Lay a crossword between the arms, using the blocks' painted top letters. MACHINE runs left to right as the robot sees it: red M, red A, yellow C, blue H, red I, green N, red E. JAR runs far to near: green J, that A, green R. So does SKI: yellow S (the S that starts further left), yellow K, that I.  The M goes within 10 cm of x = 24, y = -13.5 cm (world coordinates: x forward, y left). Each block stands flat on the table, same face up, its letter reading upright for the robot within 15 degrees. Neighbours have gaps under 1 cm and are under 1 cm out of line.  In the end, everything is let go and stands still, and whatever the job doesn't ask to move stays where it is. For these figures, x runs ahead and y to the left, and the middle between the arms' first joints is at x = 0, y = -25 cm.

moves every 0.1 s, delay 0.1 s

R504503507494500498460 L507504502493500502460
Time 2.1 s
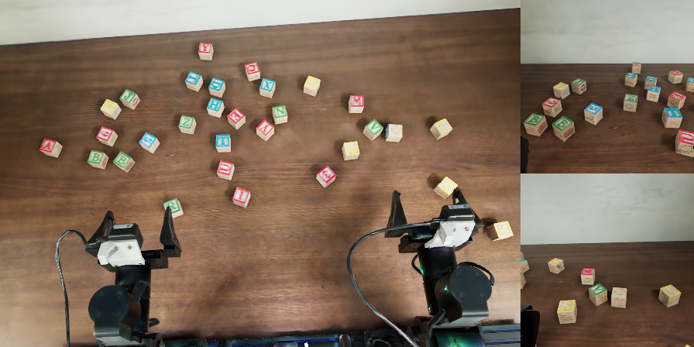C570 R563682306497509600600503503102 L437683299493512599600498507102

R508507513489499496460 L514508504486501503460
R511508520483498494481 L517507505481500505477
R510498523484495493500 L514494506484498506500
R509493526485493492500 L513489508485497506500
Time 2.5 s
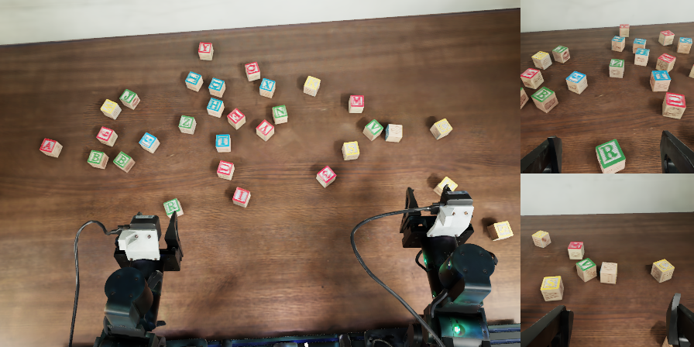C570 R567690310500528596600500500062 L444692300498534594600503501061

R510493527485492492500 L513490508484497505500
R510494528485492492500 L515491510484497504500
R511496529484492492500 L517490511485498503500
R512497529484492492500 L519491512486500502500
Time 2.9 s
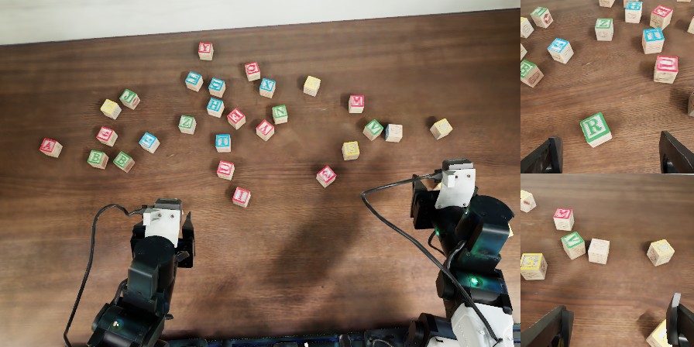C570 R571694318498552585600495506062 L450696300496558581599511497060

R514495530485492491500 L521492512485501502500
R516495531485491492500 L523493513485502501500
R517496531485491492500 L525492514485502500500
R517498531485491493500 L527494514484503499500
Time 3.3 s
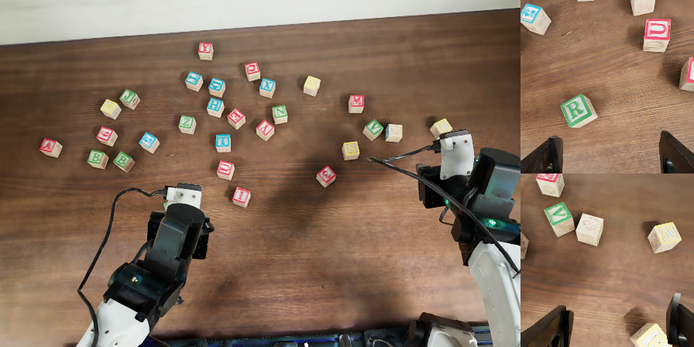C570 R575698326496573569599492515062 L455700302493577564598516492060

R517498531485491493500 L530496514483505498500
R519499532484491493500 L532497514483506497500
R521500532484492492500 L532498513483506496500
R522502533484491492500 L533500513482507496500
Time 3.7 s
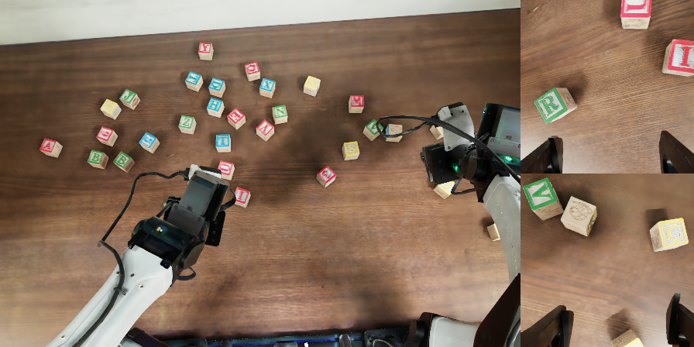C570 R579701334493587548596494526062 L462703304492590542597517484060

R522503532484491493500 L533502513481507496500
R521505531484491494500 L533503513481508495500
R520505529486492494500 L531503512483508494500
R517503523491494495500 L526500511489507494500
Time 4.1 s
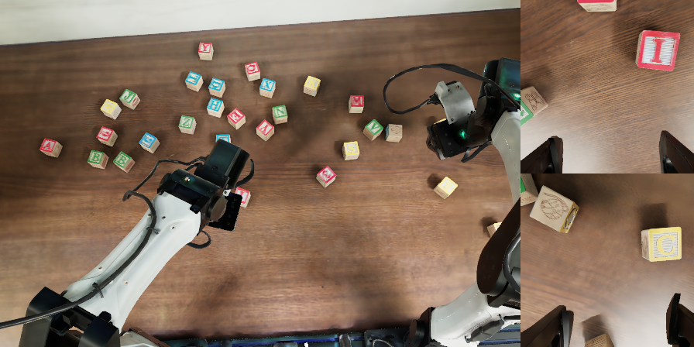C570 R584705342493596525593498536062 L469706306493598518596512476060

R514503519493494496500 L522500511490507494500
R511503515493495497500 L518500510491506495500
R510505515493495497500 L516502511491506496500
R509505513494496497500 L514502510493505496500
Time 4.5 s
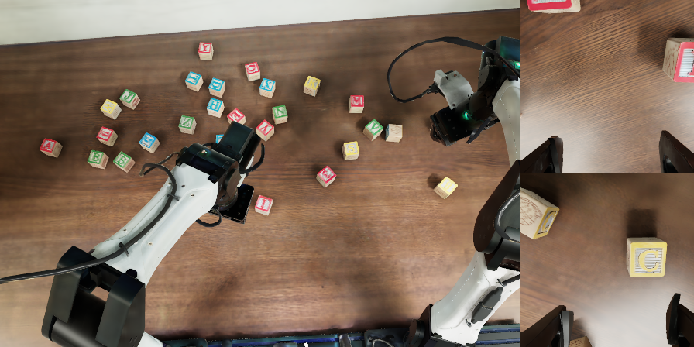C570 R587708347494599514591500541062 L474709307496600505595506470060

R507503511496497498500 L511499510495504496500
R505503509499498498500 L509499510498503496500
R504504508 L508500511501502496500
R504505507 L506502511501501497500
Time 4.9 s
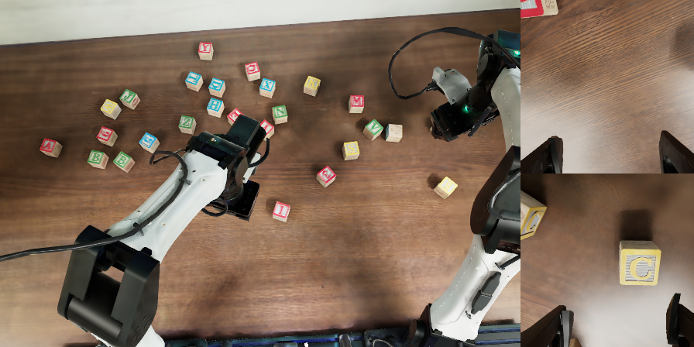C570 R589710349494600508590502543062 L476711307497600498594502467060

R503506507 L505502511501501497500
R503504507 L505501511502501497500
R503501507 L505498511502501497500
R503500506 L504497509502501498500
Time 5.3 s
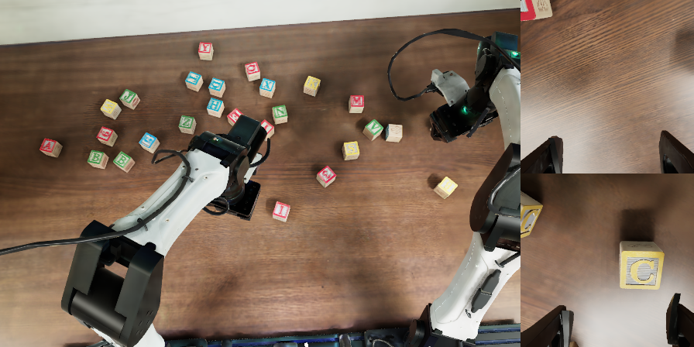C570 R589712348494600507590502544062 L476713308497600497594502467060

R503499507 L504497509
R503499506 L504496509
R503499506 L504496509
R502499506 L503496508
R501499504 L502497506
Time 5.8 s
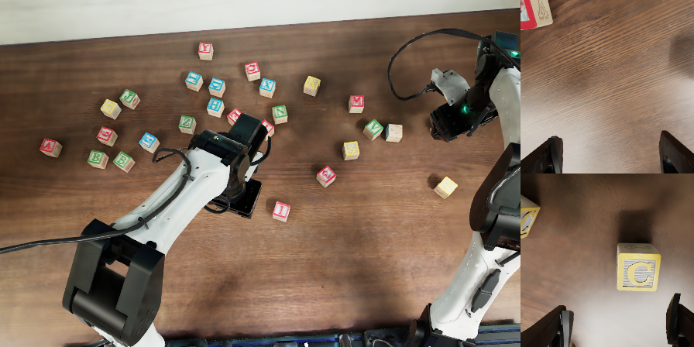C570 R589712349495600507590501544062 L477712309498600498594502466060

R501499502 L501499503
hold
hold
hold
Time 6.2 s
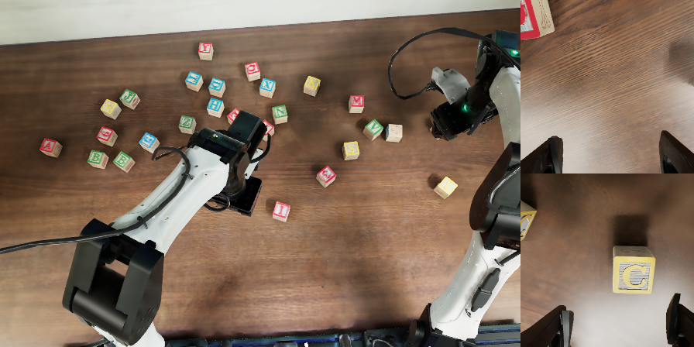C570 R589711350495600508590501544062 L477712310499600498594501466060

L503494499
L506488497
L515485492
L523485486
L531488481
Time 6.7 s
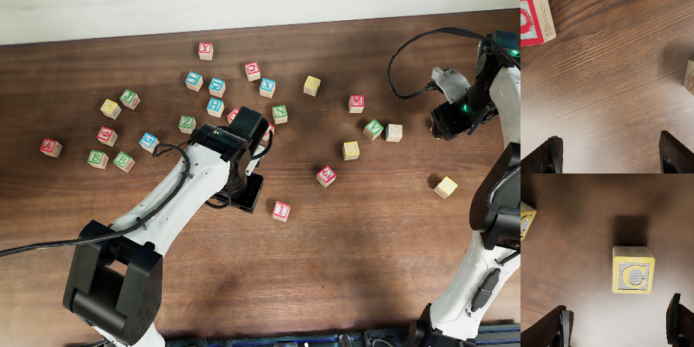C570 R589711350495600508590501544062 L479709311499600499594501466060

L533491480
L522494485
L520497487500497500500
L519499487499497501500
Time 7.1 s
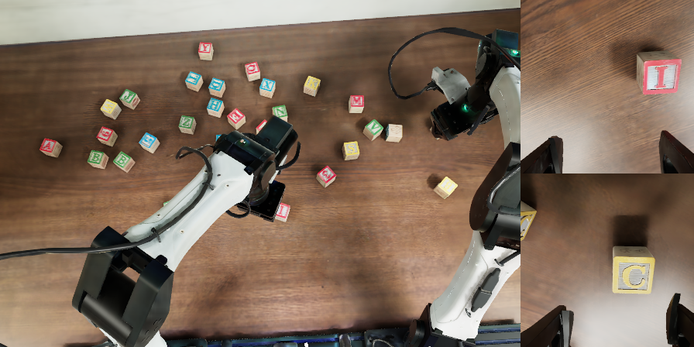C570 R589711350495600508590501544062 L488707307500600500593500464060

L520501486
L517505489
L512507492
L509508494
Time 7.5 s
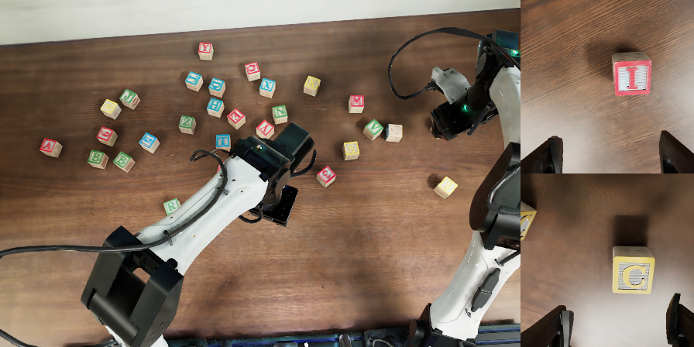C570 R589711350495600508590501544062 L494707304500600500594500465060

L508507495
L507505496
L507505497
L507506498
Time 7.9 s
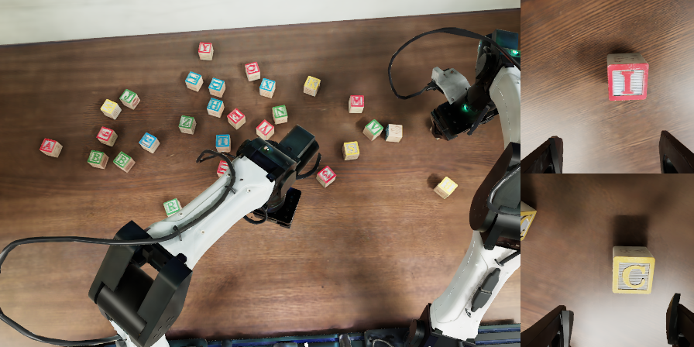C570 R589711350495600508590501544062 L495710304499600498594501466060

L506507498
L505505497
L504503496
L504501496
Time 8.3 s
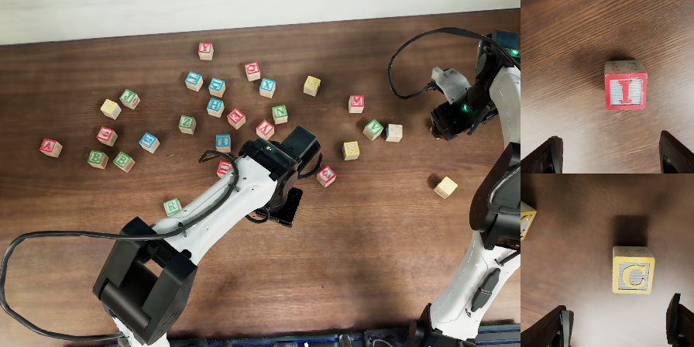C570 R589711350495600508590501544062 L496711305499600498594501466060

L504501495
L504501495
L504501495
L503501496
L501501498
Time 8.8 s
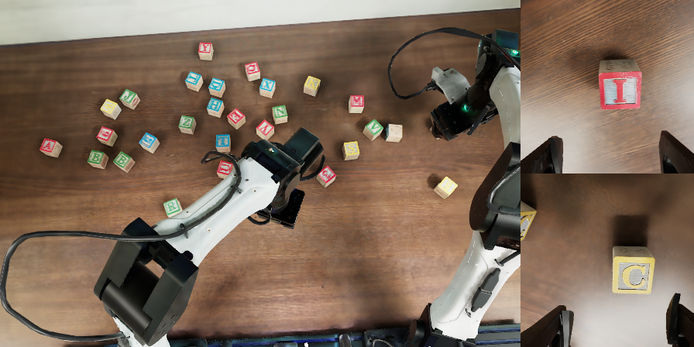C570 R589711350495600508590501544062 L497711304499600499594501466060

hold
hold
hold
L501508503
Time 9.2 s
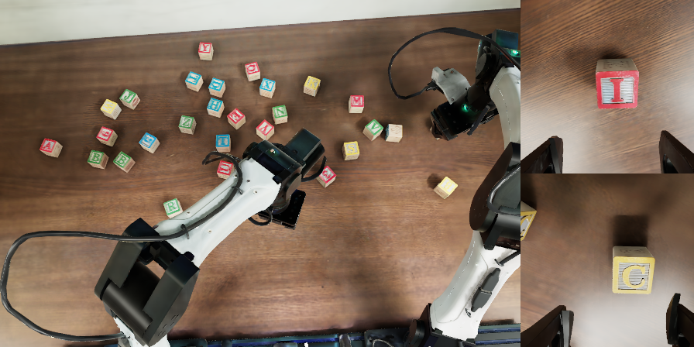C570 R589711350495600508590501544062 L497711304499600499594501466060

L503516506500499500500
L504522508
L503523507
L502520505
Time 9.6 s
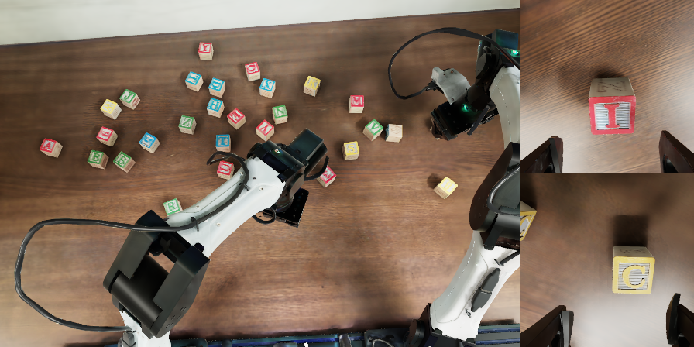C570 R589711350495600508590501544062 L499716306499600499594500467060

L501517505
L500512504
L500509503
L499504502
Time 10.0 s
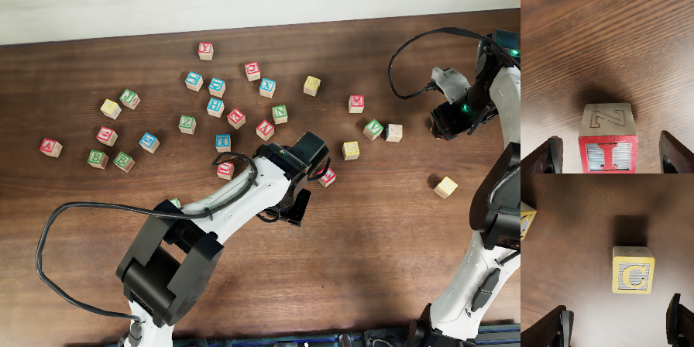C570 R589711350495600508590501544062 L500722307499600499594501467060

L498502502
L498500502
L498500502
L498500501
L498500502
L498501501500499500460
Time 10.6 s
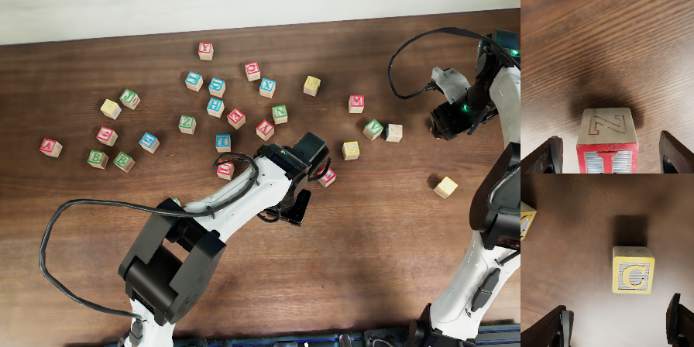C570 R589711350495600508590501544062 L501723307499600498594501467060

L499501501500499500460
L499501500500500500461
L499501500500500500471
L499486500502500499471
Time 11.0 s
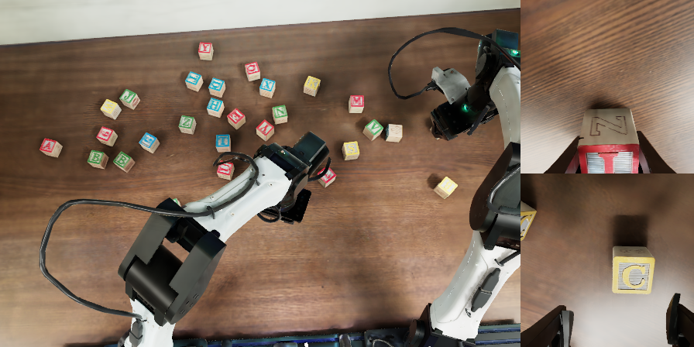C570 R589711350495600508590501544062 L501723308499600499594501467030

L500472500503500498471
L498459498503498497490
L499446500505496496490
L502441504506489495490
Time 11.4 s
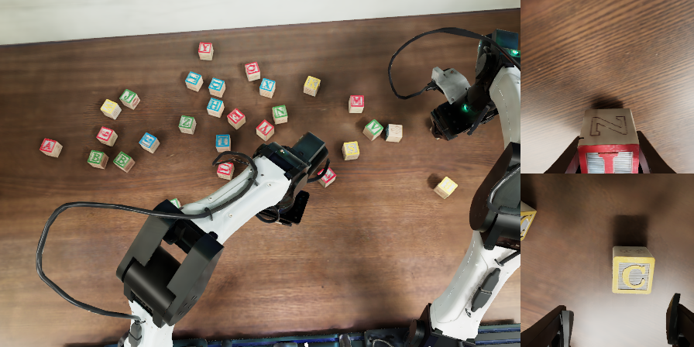C570 R589711350495600508590501544062 L499720306497600496595502468030

L501445506506483495490
L496457509505478496490
L491464512504476497490
L488477514503477497490
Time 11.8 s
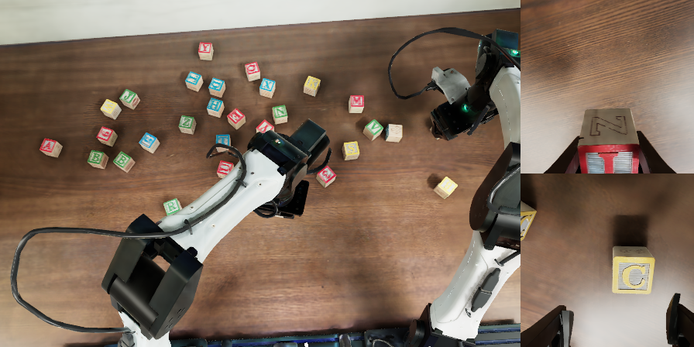C570 R589711350495600508590501544062 L498708306498600498598501482030

L489486513503480497490
L490493509502484498490
L492495506502488499490
L494497504502492499490
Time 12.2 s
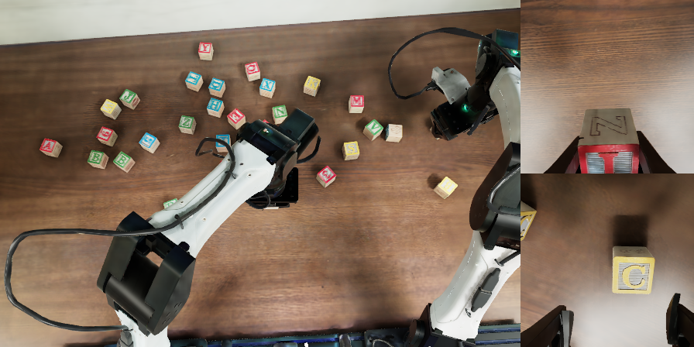C570 R589711350495600508590501544062 L495707310498600498600502501030

L495500502501496499490
L495503500
L494506498
L493508496
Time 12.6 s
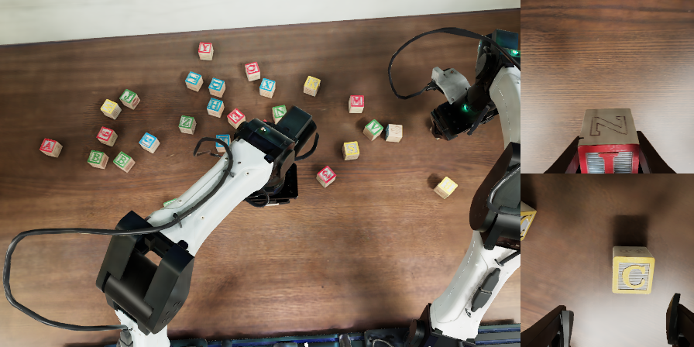C570 R589711350495600508590501544062 L495707311500600500600500505030

L493507496
L493504496
L494502497
L494501497
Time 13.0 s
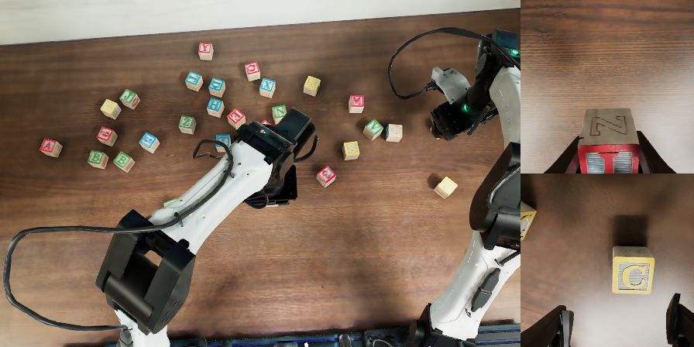C570 R589711350495600508590501544062 L495709311500600500600500505030

L494501497
L494501497
L495500497
L498498498
L500497499
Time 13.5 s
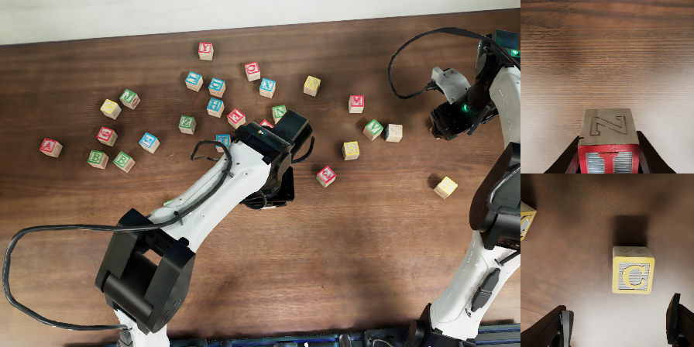C570 R589711350495600508590501544062 L493710310499600498600501506030

L500496500
L500496500
L500496500
L500496501
L501496501
L500497501
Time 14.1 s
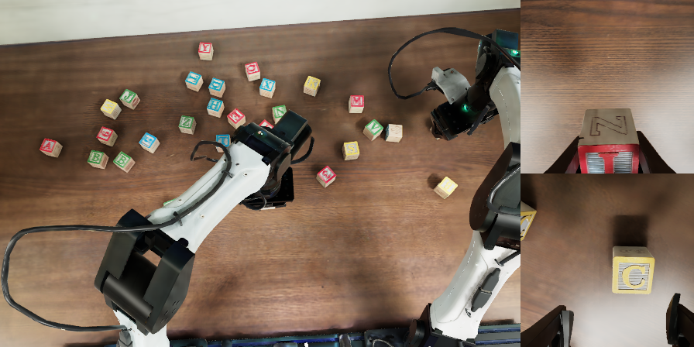C570 R589711350495600508590501544062 L493710310499600498600501506030

hold
hold
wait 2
L499506501
L497513503
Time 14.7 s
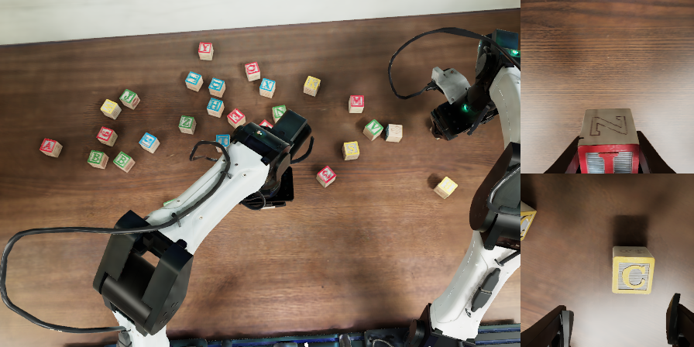C570 R589711350495600508590501544062 L493709310499600499600501506030

L495521502
L494526501
R502507504500501500512 L495527499497501502490
R505514508500502500512 L495528498497502502490
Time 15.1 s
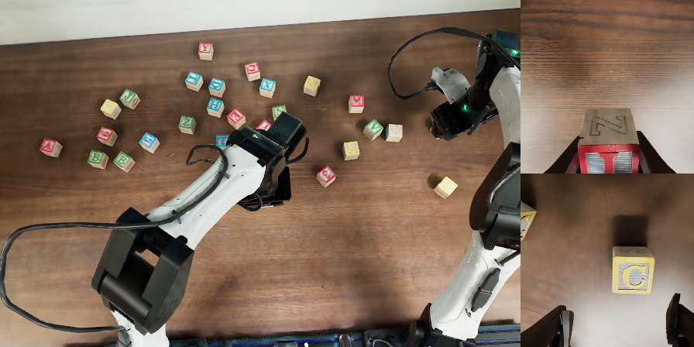C570 R589711350495600508590501544062 L492713312501600501600499508030

R505521510500502500506 L495529498496502502490
R504526509 L495529496495502503490
R503523506 L495527496495502503490
R503520505 L496525495495502503490
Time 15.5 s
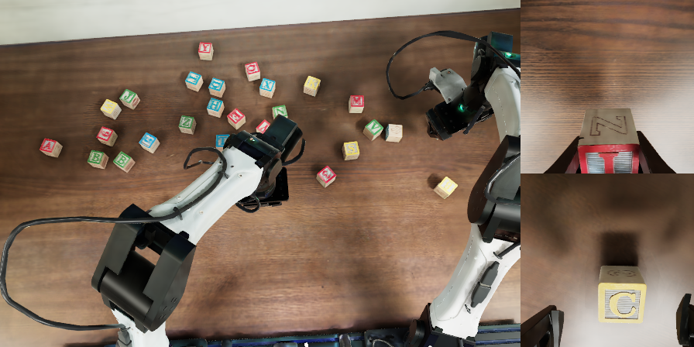C570 R590717354496599509590500544073 L492717313502600503600498508030

R502515503 L496522494495502503490
R502512502 L497520495495502503490
R502507501 L498518495495502503490
R501505500 L498518495495502503490
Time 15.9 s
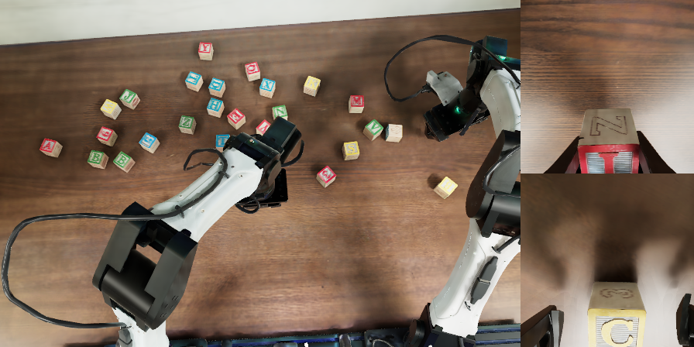C570 R591722355496600509590500544073 L491718313502600502600498508030

R501503500 L498517495496502503490
R501503500 L498517495496502503490
R501503500 L498514496496501503490
R501503500 L499508497498501502490
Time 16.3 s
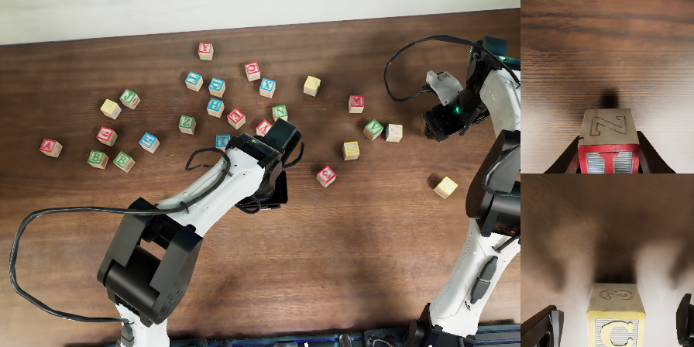C570 R591722355496600509590500544073 L491721313500600500600500507030

R501503500499501500460 L500503499499501501537
R501502500499501500460 L501500500500501500537
R501501500500501500460 L501500500500500500529
R501500500500501500466
